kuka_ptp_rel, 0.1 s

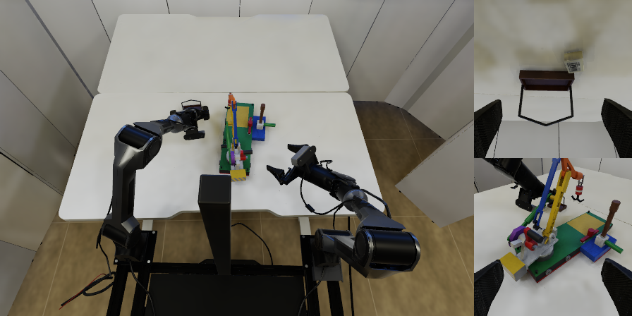R joints -3 67 -17 -78 -47 48, 250 -160 199, 61 70 -37, 75 -66 0, 99. L joints -25 123 -79 68 26 87, 515 180 71, 68 14 -72, -21 98 -1, 99. Camera -198 -17 968, 50 0 -87, 3 -100 2

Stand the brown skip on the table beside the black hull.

R: GRIP(99.5)
L: PTP_REL {A1 0.26, A2 0.54, A3 -0.36, A4 0.47, A5 -0.44, A6 -0.18}
L: GRIP(99.4)
